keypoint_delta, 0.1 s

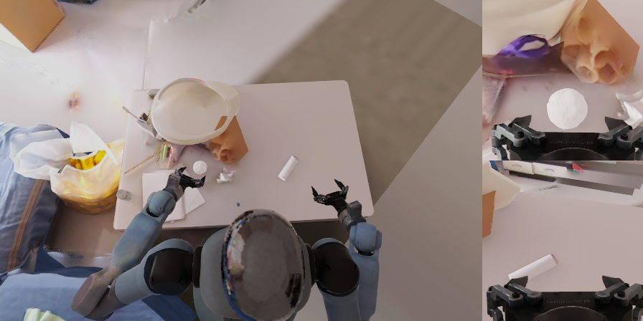R 356 1048 267, -22 58 79, 95 -3 30, 103. L -214 1154 349, 29 71 64, 91 0 -41, 103. Camera 1218, 0 94 33, 100 0 0

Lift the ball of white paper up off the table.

L507518516500500499500500499
